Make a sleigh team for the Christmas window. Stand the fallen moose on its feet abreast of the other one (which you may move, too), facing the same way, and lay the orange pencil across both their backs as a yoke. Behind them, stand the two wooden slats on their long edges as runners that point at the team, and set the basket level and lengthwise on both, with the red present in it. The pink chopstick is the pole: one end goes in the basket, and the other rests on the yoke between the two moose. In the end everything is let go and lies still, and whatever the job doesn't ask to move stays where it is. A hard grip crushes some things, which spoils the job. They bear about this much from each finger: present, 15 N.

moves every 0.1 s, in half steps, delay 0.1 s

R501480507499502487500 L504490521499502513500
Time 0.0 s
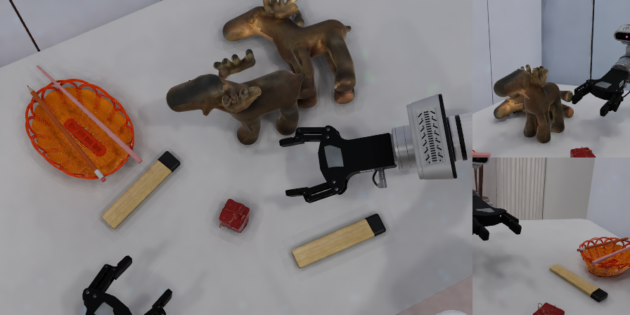C572 R515728323406535495489486598063e582669287 L472725287563521575577495437062e455671208

R505462513499504471500 L507482542500502526500
R497446503500504468500 L518476555502504531500
R494446498498502469500 L519476560500506532500
R496466498499500480500 L511480541502504522500
R500466504502502479500 L511478541502504522495e503502497
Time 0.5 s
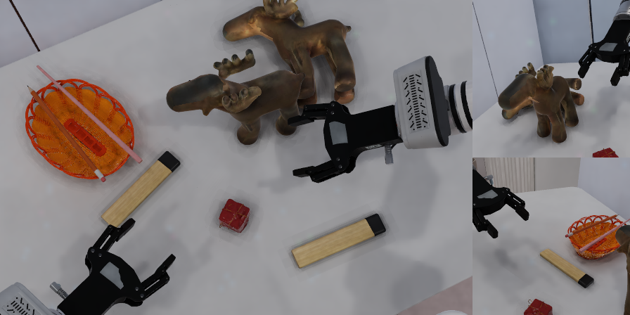C572 R518718327417556499492491599063e570671280 L473720298558536573574512434062e465675208

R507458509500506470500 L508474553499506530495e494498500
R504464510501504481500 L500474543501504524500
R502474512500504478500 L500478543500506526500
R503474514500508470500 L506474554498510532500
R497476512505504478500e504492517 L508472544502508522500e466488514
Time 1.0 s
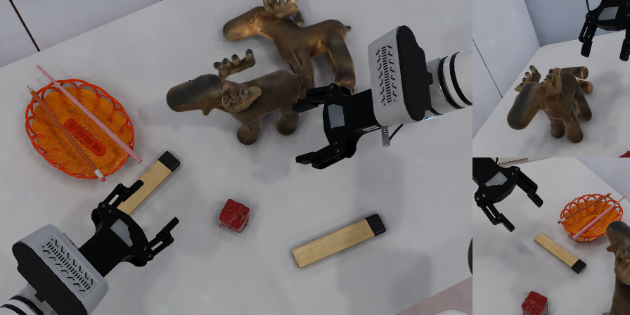C572 R518709330434575502496494600063e568670282 L476713311551552568565529429057e464674212

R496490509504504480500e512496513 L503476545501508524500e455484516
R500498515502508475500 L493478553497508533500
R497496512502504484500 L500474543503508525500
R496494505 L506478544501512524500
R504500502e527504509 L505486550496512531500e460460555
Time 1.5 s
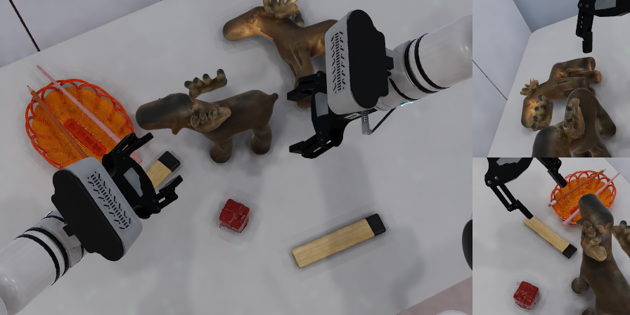C572 R517707331446584505498493600063e567668285 L477709322544563564552540425057e457669220

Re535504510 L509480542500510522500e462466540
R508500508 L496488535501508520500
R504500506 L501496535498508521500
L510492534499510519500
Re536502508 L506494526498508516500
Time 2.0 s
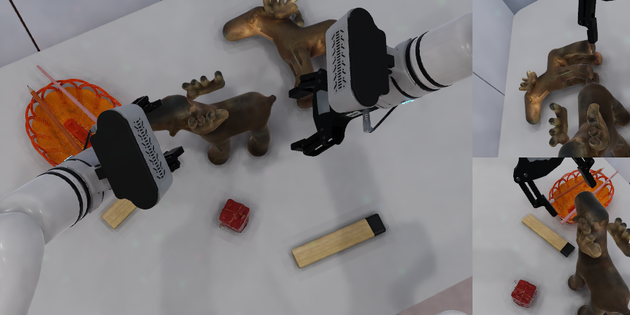C572 R518707332446584505499493600063e570668286 L478707331537571559538547420057e452662230

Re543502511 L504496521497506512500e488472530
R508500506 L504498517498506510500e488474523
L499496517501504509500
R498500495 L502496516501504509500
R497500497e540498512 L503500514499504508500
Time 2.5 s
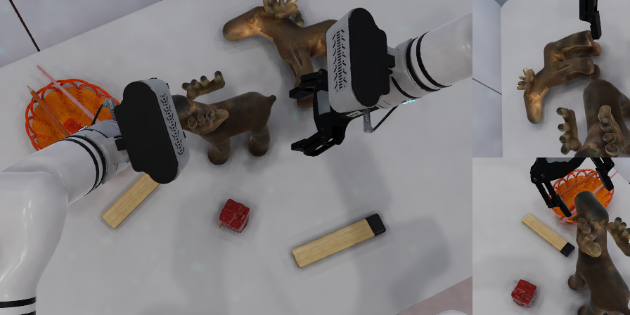C572 R518707332446584505499493600063e574668287 L480707335533576556529549418057e451656237

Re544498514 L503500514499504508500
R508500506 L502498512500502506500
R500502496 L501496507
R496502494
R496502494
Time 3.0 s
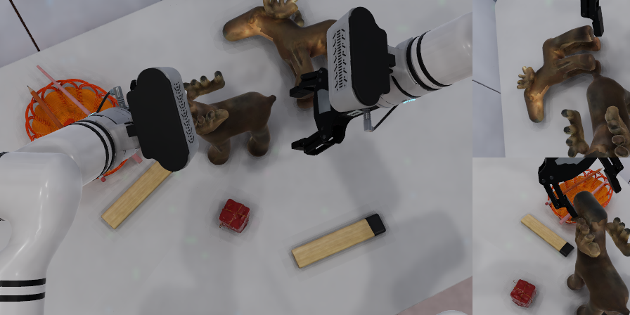C572 R518707332446584505499493600063e578668288 L480706338530578555525549417057e451654241

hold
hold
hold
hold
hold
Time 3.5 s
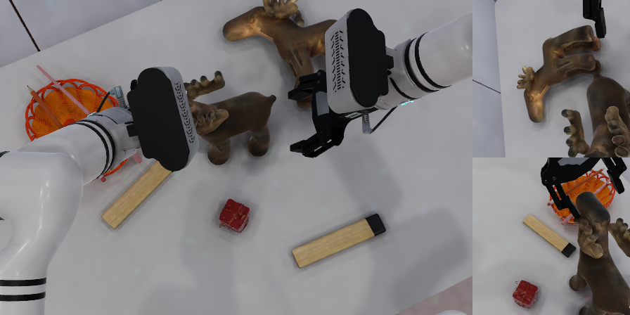C572 R517707331446584505499493600063e579668288 L480706338530578555525549417057e451654240

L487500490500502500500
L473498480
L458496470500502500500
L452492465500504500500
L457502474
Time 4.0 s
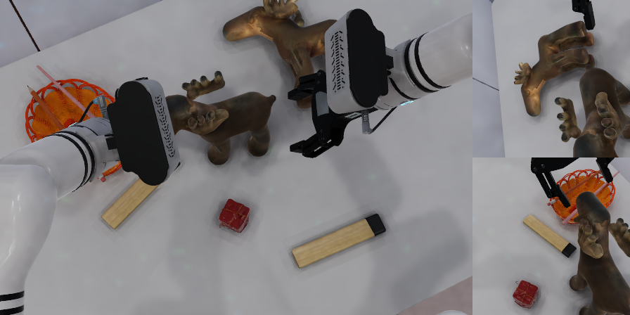C572 R517707331446584505499493600063e580668288 L475705333531578555523550416057e448654238

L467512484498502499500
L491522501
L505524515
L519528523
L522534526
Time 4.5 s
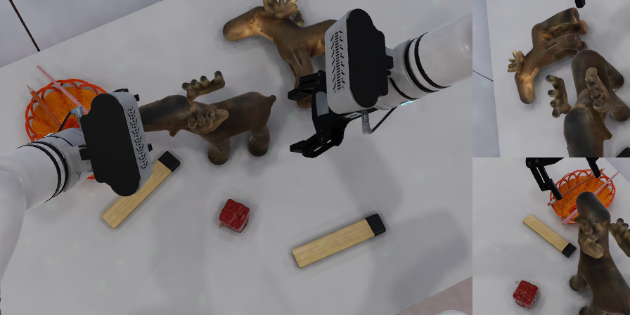C572 R517707331446584505499493600063e580668288 L470711334532578554522549416057e447654237

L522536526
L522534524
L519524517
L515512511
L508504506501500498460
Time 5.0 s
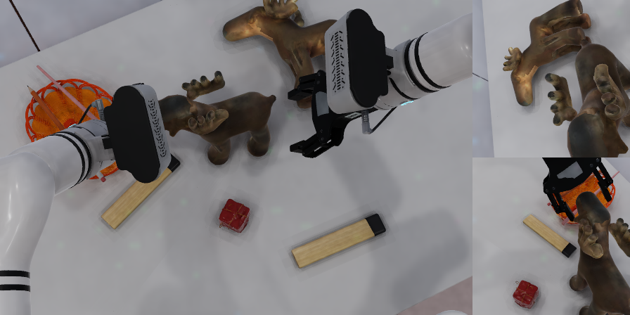C572 R517707331446584505499493600063e580668288 L473718338532578554522549416057e451654241

L506500502501500498460
L504498502500500500460
L504500500500500500466
L504500500500502500466
L504500500501502498466
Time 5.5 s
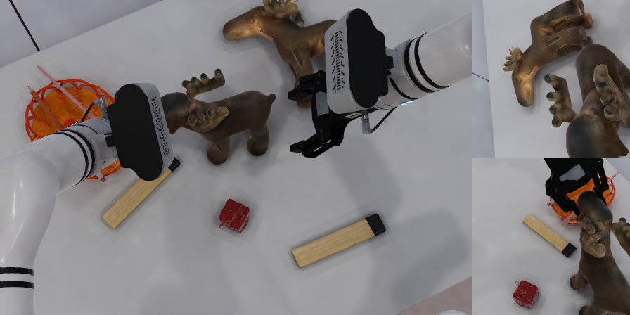C572 R517707331446584505499493600063e580668288 L474718339532578554522549416034e452653241

L503476499
L500454500
L507444499503510510490
L519442495503518519490
L531458493505522519490
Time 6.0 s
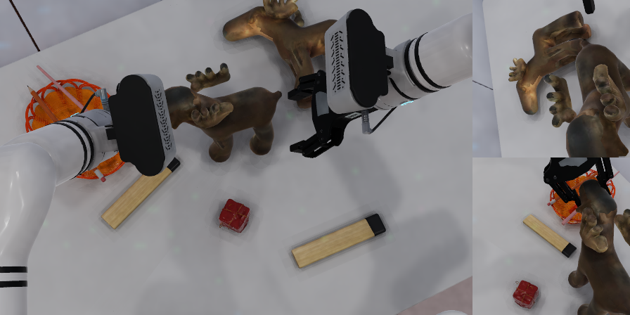C572 R517707331446584505499493600063e580668288 L476710338531579553516550415034e450652242

L527478492504520517490
L523490490501516513490
L519490495502512512490
L517492496503510510490
L515494495501510507490
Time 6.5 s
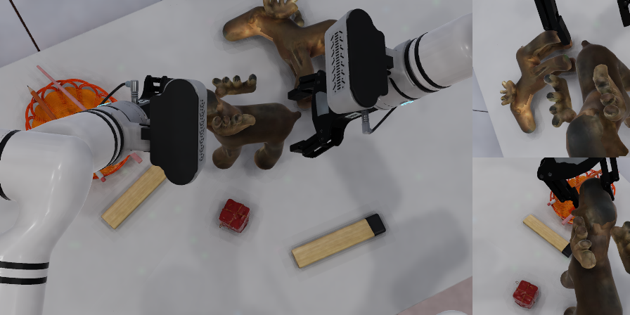C572 R517707331446584505499493600063e580668288 L482705336528582550496553415034e450649244

L514494497500508504490e496490505
L512494496500508504490
L509490499502506505490
L509492499502506505490
L509494499502506505490
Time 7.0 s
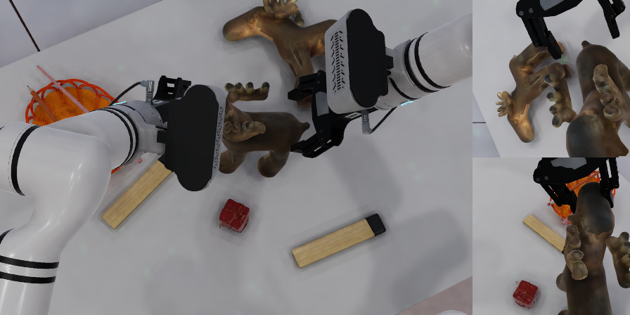C572 R517707331446584505499493600063e580668288 L485703335528583549490553416034e450648245

L504498500
hold
hold
hold
R493516501497500501500
R484532502497498503500
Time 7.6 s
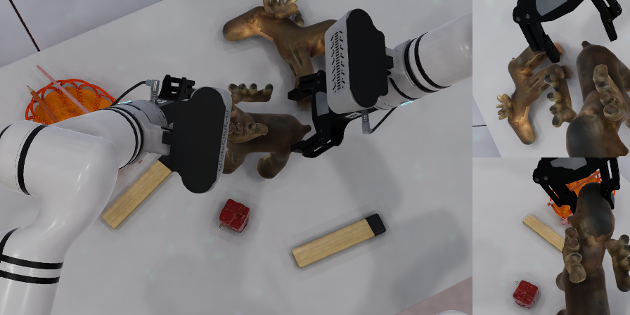C572 R517708332446584505499493600063e580668288 L486703335527583549487553416034e450648245

R478536500
R478532500e510502496
R484524498499500502500e517500501
R494516504
R494516504
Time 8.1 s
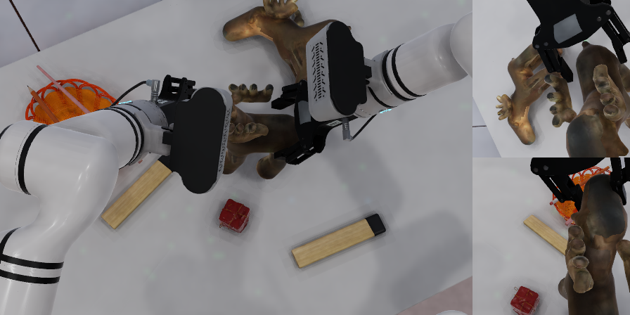C572 R513715332444583503498494600063e581669287 L486703335527583549487553417034e450648245

R489514500
R490512498e510496506
R490512498e516496509
R500506506
R498506504
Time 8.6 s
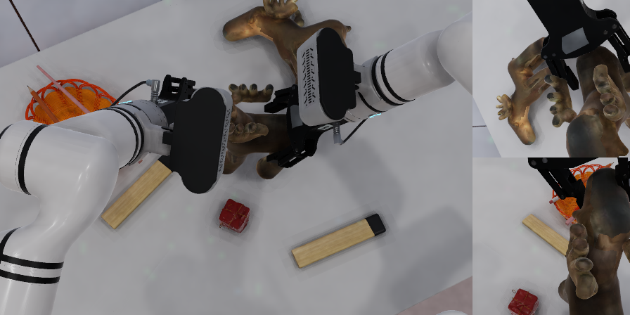C572 R511719332444583503498495600063e583669288 L486703335527583549487554417033e450648245

R494508500
R494508500
R494504498500498500460e511494509
R496500498500498500460e511494509
R501498503499500502460
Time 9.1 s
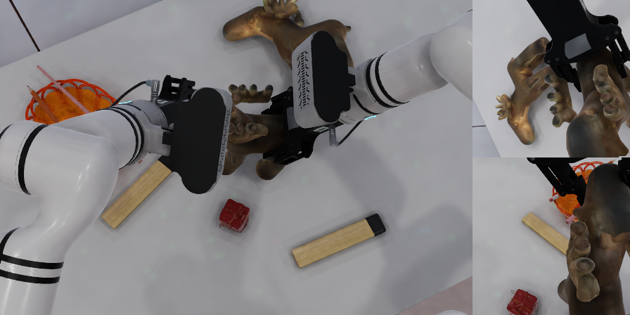C572 R510720332444583503497495600048e584668288 L486703335527583549487554417033e450648245

R499498502499500502460
R499498502500502500460
R500500500500502500460
hold
hold
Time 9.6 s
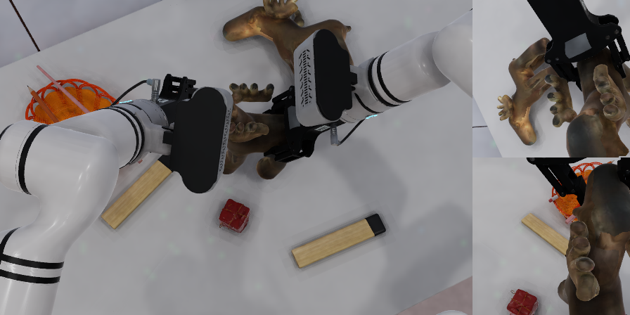C572 R510720332444583503498495600046e584668288 L486703335527583549487554417033e450648245

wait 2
L501500498498500499520
L501500498498500499520
L500500500500500500517
L498498504
hold
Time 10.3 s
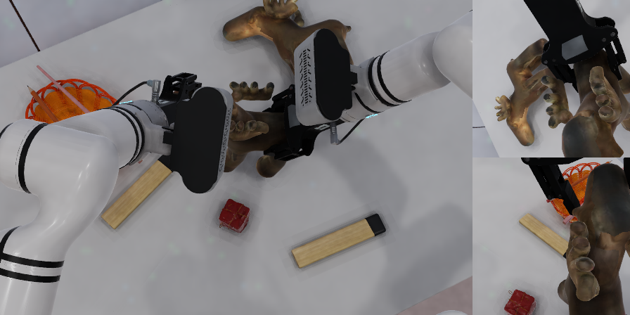C572 R510720333444583504498494600046e584668288 L486703335527583548487553416052e450648245

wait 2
L495486491
L490472483
L481454473
L475446466
Re515492511 L481466479
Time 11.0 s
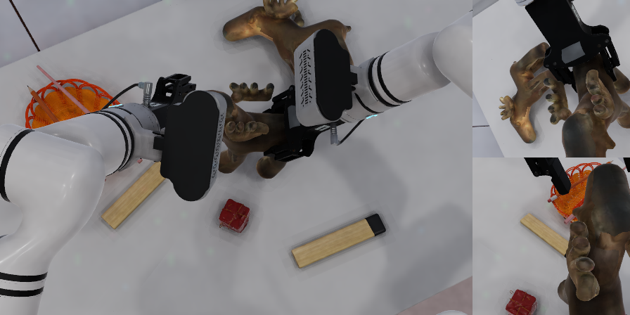C572 R510720332444583503498495600046e584668288 L484696331528583549487554417053e447647244

R497500501495510496490e511492511 L465484479496498498500
R500498511494520493490 L447486472495496496500
R494500504496514494490 L447488476
R492502499492520492490 L447506481496498498500
R492502499491526490490 L444516484497498497500
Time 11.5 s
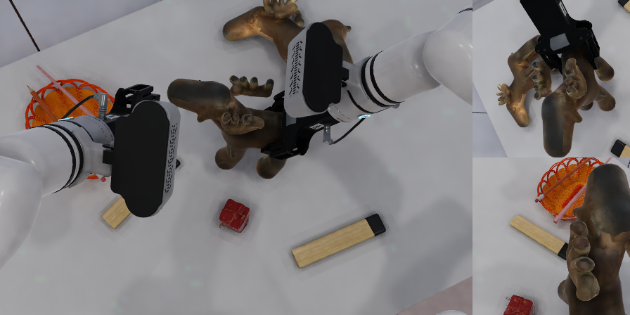C572 R510720333448585506511500599046e584668290 L474691325528583547489552415053e441645240

R491500496494514493490e498492510 L457512489497496497500
R490502498494516493490e499490513 L471506492
R496500509492530492490 L471504492499498497500
R491500507493532491490 L479504493
R487502499493530491490 L494500498
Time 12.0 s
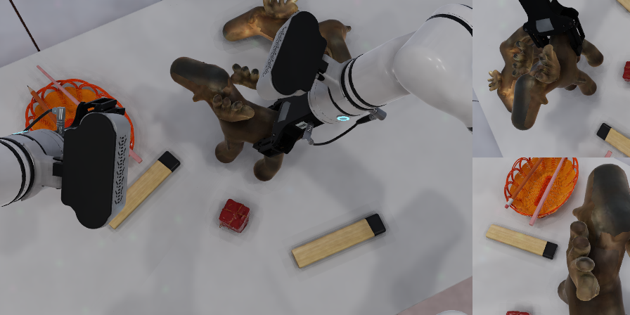C572 R509721334457590511536506593046e580666291 L465694322529584546492550414053e437645236

R487500499495530491490e480490511
R489502500493530491490e483488515
R492498508497530492490
R493500506497532492490
R487502499497532492490
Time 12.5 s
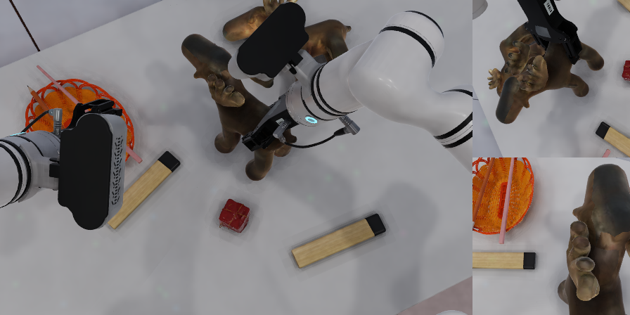C572 R507721335468593517564508577046e573664292 L464694322529584546492550414053e437645236

R487502501499532493490e479484515
R488500502498532495490e484482517
R494498510500532496490
R496500509502534494490
R489502500500534494490
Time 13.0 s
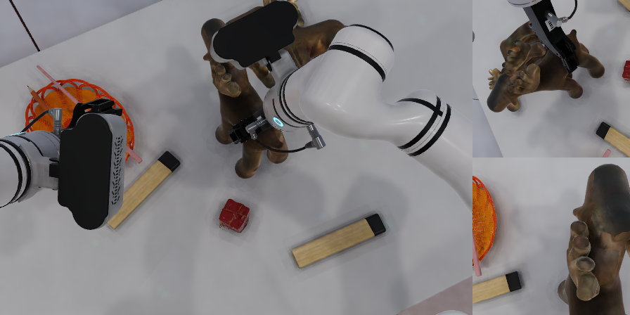C572 R505721336481595524587506548045e566661294 L464694322529584546492551414053e437645236

R489504500502532494490e475478514
R488502502503532497490e481476516
R494500510503534497490
R495502511506534496490
R490504503506532496490
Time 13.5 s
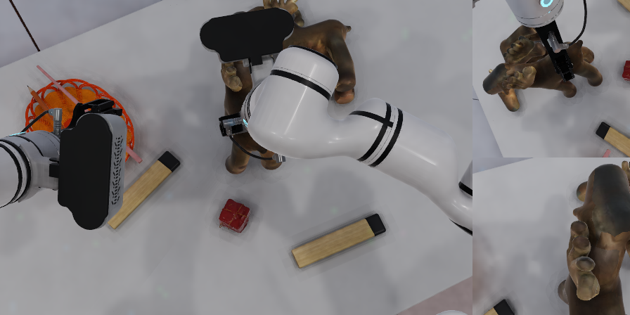C572 R504722337493595529599502516045e558657294 L464694322529584546492551414053e437645236

R493506501506532496490e471478503
R492504503507528499490e477476508
R492502508506524500490
R496500509504514500490
R497498503
